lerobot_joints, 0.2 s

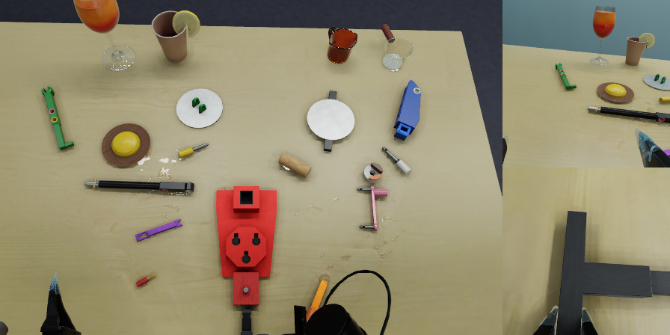R joints 46 82 25 3 -29 -35, 148 -34 16, 0 72 -70, 100 -1 -1, 14. L joints 0 3 0 -2 -5 -5, 249 314 140, 99 7 -9, 8 -99 7, 88. Camera 158 -11 746, 42 0 -91, -1 -100 0
{"right_j1.pos": 45.7, "right_j2.pos": 81.5, "right_j3.pos": 25.1, "right_j4.pos": 2.9, "right_j5.pos": -28.9, "right_j6.pos": -34.9, "right_grip.pos": 16, "left_j1.pos": -0.5, "left_j2.pos": 3.1, "left_j3.pos": 0.4, "left_j4.pos": -1.7, "left_j5.pos": -4.9, "left_j6.pos": -4.7, "left_grip.pos": 100}

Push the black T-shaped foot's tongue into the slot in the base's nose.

{"right_j1.pos": 45.9, "right_j2.pos": 82.3, "right_j3.pos": 25.4, "right_j4.pos": 3.3, "right_j5.pos": -28.4, "right_j6.pos": -35.1, "right_grip.pos": 0, "left_j1.pos": -0.5, "left_j2.pos": 3.1, "left_j3.pos": 0.4, "left_j4.pos": -1.7, "left_j5.pos": -4.9, "left_j6.pos": -4.7, "left_grip.pos": 100}
